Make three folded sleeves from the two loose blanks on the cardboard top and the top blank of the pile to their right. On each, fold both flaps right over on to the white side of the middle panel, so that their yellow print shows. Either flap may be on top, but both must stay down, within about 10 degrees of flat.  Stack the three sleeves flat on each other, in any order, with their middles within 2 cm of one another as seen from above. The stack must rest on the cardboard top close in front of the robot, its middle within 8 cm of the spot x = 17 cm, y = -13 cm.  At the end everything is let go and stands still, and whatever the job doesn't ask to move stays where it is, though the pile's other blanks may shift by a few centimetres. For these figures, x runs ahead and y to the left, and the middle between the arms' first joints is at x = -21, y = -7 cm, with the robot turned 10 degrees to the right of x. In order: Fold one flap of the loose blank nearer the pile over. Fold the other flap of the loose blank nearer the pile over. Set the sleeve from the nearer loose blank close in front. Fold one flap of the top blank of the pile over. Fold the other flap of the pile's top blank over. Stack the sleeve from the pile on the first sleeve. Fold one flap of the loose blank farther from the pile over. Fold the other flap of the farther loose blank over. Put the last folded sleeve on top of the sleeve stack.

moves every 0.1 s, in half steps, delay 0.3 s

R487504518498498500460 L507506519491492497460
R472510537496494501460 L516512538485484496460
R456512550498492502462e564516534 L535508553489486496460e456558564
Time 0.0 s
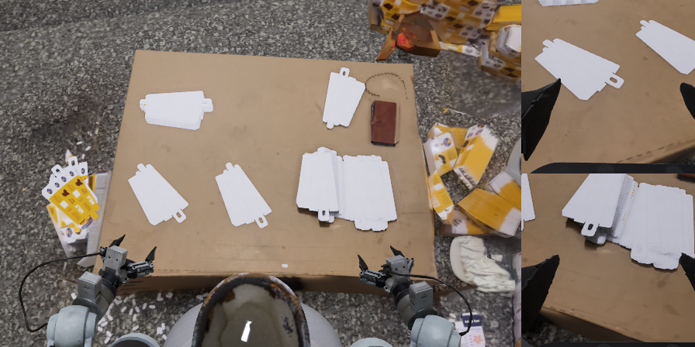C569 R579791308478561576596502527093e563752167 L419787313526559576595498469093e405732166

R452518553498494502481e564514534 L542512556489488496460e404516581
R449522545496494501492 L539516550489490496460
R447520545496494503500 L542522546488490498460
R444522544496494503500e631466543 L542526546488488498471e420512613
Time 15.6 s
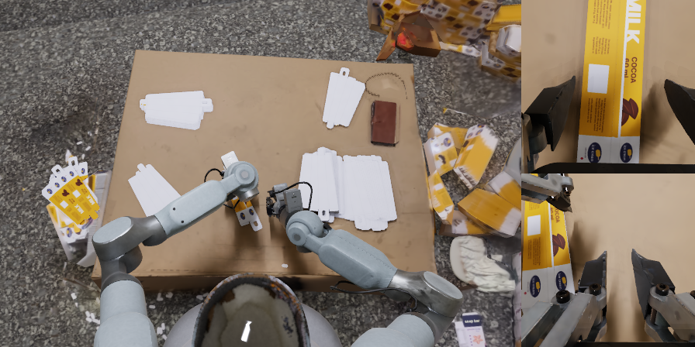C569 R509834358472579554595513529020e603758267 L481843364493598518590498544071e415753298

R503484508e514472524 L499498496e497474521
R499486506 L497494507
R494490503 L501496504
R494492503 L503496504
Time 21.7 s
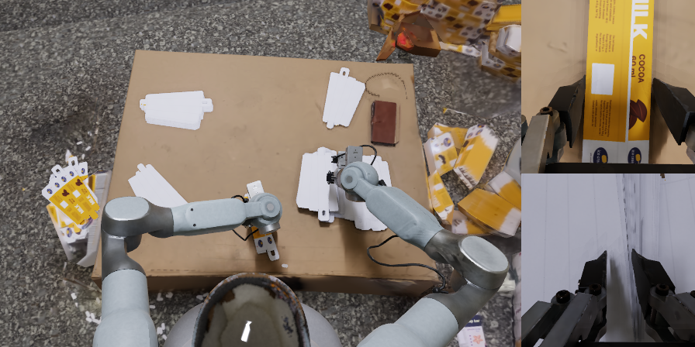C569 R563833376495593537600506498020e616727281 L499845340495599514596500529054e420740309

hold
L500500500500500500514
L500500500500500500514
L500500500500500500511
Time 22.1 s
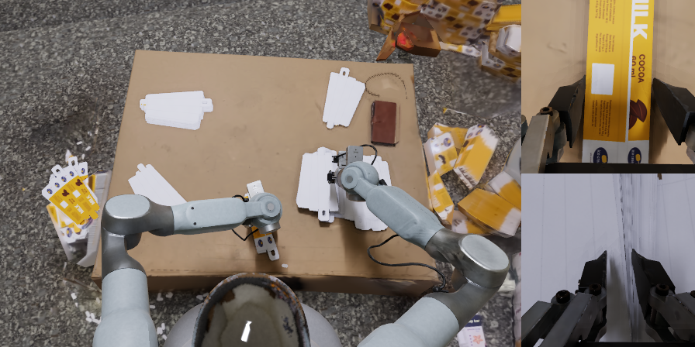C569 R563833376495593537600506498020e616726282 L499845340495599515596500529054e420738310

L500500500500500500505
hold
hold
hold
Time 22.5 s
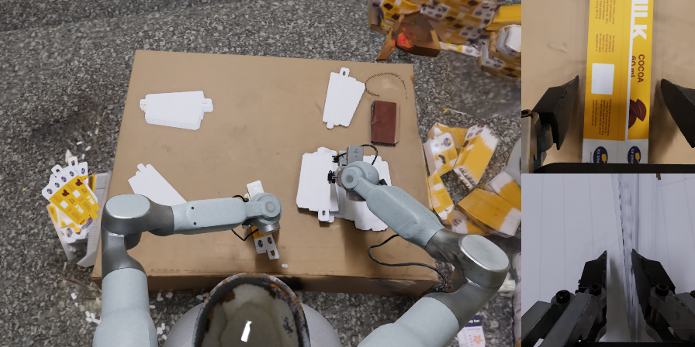C569 R563833376495593537600506498020e616726282 L499845340495599515596500529066e420738310

hold
L500498500
L500496500
L500480500
L500466498
L505462505510514496460
L510466509519526493460
L520466511521532490460
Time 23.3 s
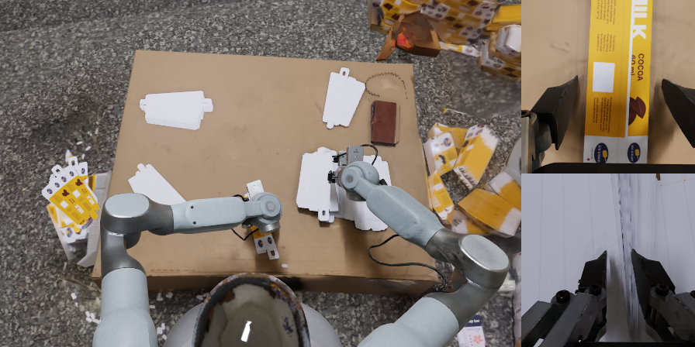C569 R563833376496593537600506498020e616726282 L498841340495599515596501529067e419736311

L533464517521534490460
L541468528523532490471
L541476528523532490485
L539482530521532492500
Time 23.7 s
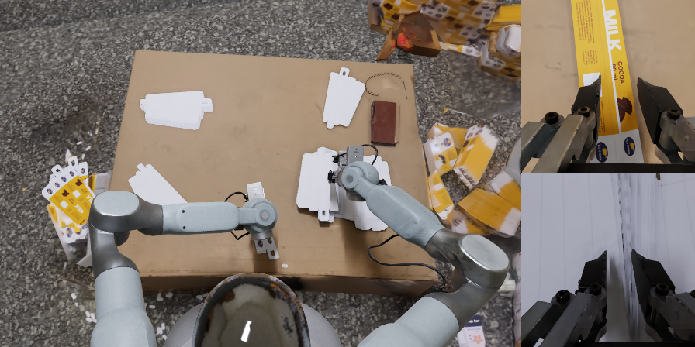C569 R563833376496593537600506498020e616726282 L503834345506595530599491508015e414732311

L542484532521532492500
L544488533521530492500
L542494534521530492500
L542496535523530492500e495510495
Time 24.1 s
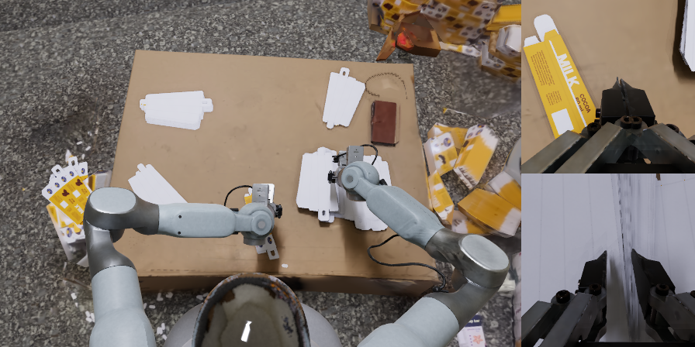C569 R563833376496593537600506498020e616726282 L511830351519589541598485486000e413729312

L540498536523530492500e497514492
L542504534521530490500
L540504536521530492500
L540508534521528492500
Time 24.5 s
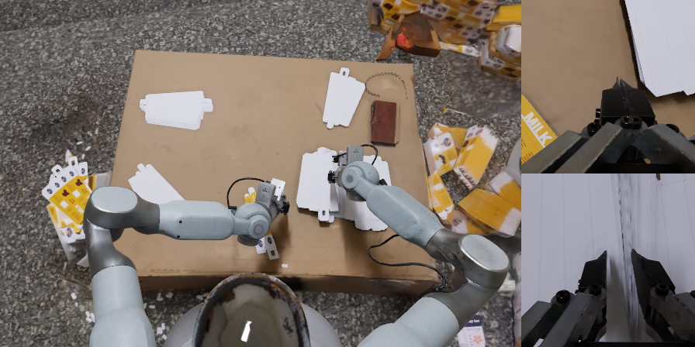C569 R563833376496593537600506498020e616726282 L523827359538578549589483458000e414729312

L542506535523528492500
L540514536523530492500
L540518532521528492500e519528495
L518516523512514498500e511526490
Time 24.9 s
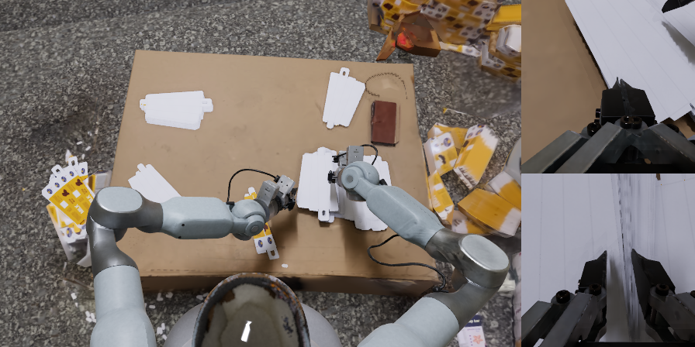C569 R563833376496593537600506498020e616726282 L532827364553568551578485439000e415730312

L515512518510510496500
L527506516513516494500
L521514517512516498500
L513516514508512499500
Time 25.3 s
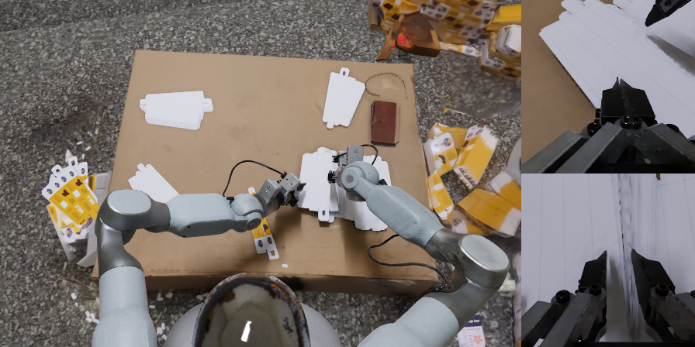C569 R563833376496593537600506498020e616726282 L541829370566558548564491424000e420734312

L512510512508510497500e511522492
L507512507508510499500e506524489
L507508507508508497500
L510504509508508497500
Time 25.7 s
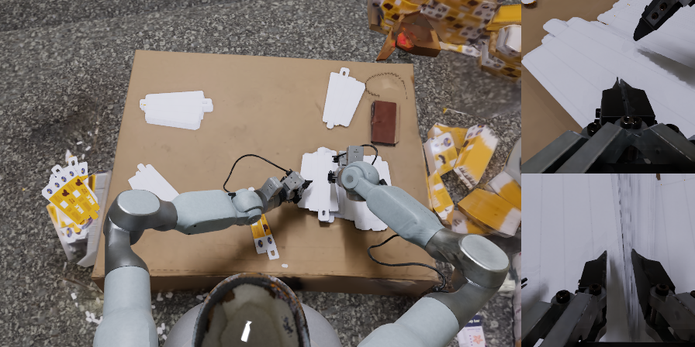C569 R563833376496593537600506498020e616726282 L545831372572553545556495417000e423736312

L509508507508508497500
L509510507508510499500
L503510504504506499500
L499504504e497510492
